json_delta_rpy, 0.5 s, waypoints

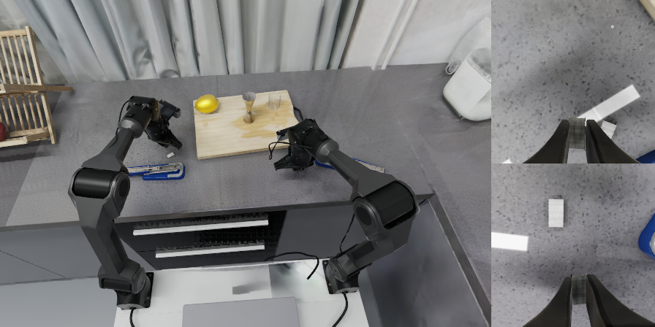R 295 -211 41, 18 -14 -97, 19 -97 17, 11. L 421 223 45, 24 2 -97, -56 -81 -15, 11. Camera -177 -13 781, 56 -3 -83, -7 -100 -1

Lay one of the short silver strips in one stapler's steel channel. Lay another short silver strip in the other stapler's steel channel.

{"right": {"position": {"x": 28.7, "y": -46.8, "z": 28.0}, "rotation": {"roll": 1.5, "pitch": -0.6, "yaw": 29.2}, "grip": 0.00}, "left": {"position": {"x": -45.0, "y": -17.5, "z": 26.1}, "rotation": {"roll": 1.1, "pitch": -0.8, "yaw": -28.6}, "grip": 0.00}}
